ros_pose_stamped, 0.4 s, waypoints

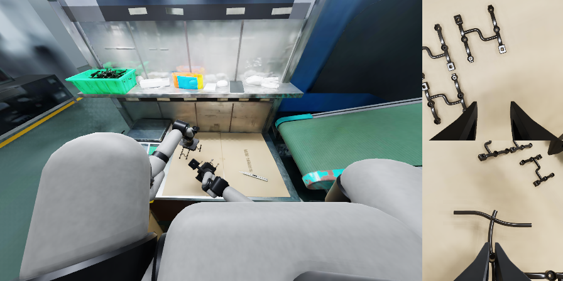R 437 125 55, 70 39 -60, 68 -62 40, 5. L 562 182 95, 32 -12 -94, -39 -92 -1, 29. Base. Camera 65 60 661, 71 1 -71, 0 -100 -1
right_pose: {position: {x: 0.4373, y: 0.1247, z: 0.0549}, orientation: {x: 0.778, y: 0.439, z: 0.450, w: 0.004}}
right_gripper: {position: 0.0049}
left_pose: {position: {x: 0.5618, y: 0.1816, z: 0.0949}, orientation: {x: 0.965, y: -0.196, z: 0.170, w: 0.028}}
left_gripper: {position: 0.0289}
base: {forward: 0.0000, left: 0.0000, turn_left: 0.000}

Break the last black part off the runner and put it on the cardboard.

right_pose: {position: {x: 0.4372, y: 0.1245, z: 0.0547}, orientation: {x: 0.778, y: 0.439, z: 0.449, w: 0.005}}
right_gripper: {position: 0.0000}
left_pose: {position: {x: 0.4846, y: 0.0599, z: 0.1068}, orientation: {x: 0.922, y: -0.353, z: 0.150, w: 0.043}}
left_gripper: {position: 0.0299}
